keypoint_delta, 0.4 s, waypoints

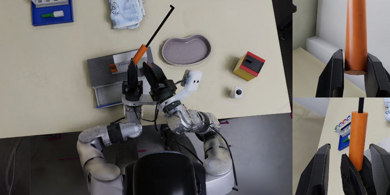R 7 666 184, -45 13 88, 58 80 17, 34. L -38 708 207, -2 -61 79, 1 79 61, 18. Camera 921, 0 99 15, 100 0 0

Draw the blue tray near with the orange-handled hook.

R501503502499503501505510499 L459503473461515502458534522
